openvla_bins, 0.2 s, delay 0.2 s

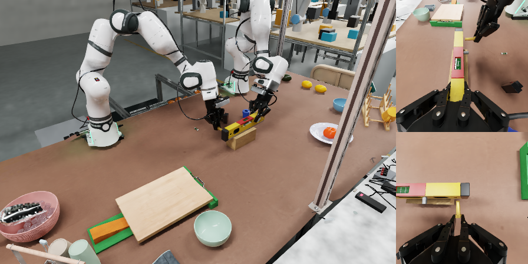R 102 -26 1399, 21 90 37, -75 39 -53, 18. L 306 -73 1453, -43 89 15, -62 -41 67, 33. Camera 857, -1 -84 -55

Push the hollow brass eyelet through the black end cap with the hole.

131 128 128 128 127 128 0 128 128 128 128 128 128 0
